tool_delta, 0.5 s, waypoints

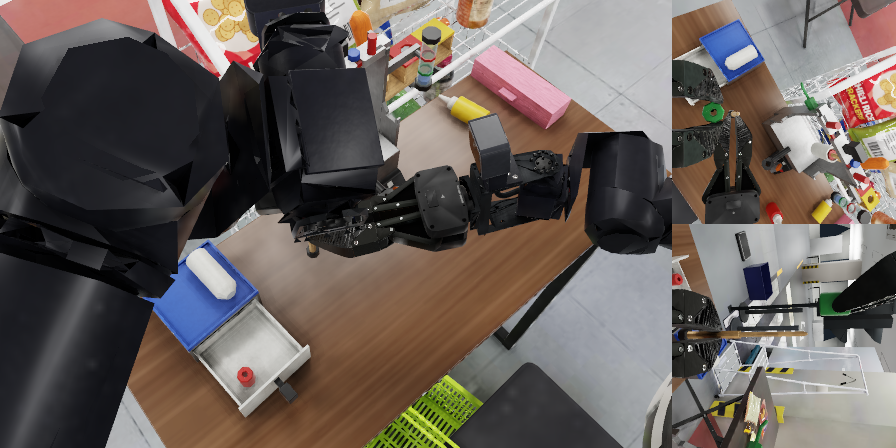R -25 574 309, -98 14 -15, -15 0 99, 7. L -31 443 281, -7 91 42, 99 0 16, 21. Camera 774, -1 87 49, 100 1 0

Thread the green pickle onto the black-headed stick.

R500500500500500500493 L520501523500500500479
